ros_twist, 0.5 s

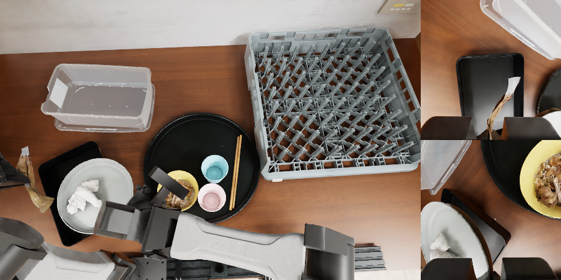R 133 231 147, 42 41 -81, -47 -67 -58, 5. L 221 465 181, 31 -24 -92, 37 -86 35, 5. Camera 69 22 794, 36 -2 -93, -5 -100 0

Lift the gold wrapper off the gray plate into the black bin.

right_twist: {linear: {x: 0.000, y: 0.000, z: 0.000}, angular: {x: 0.00, y: 0.00, z: 0.00}}
right_gripper: {position: 0.000}
left_twist: {linear: {x: -0.005, y: -0.011, z: -0.138}, angular: {x: -0.19, y: 0.17, z: 0.02}}
left_gripper: {position: 0.000}
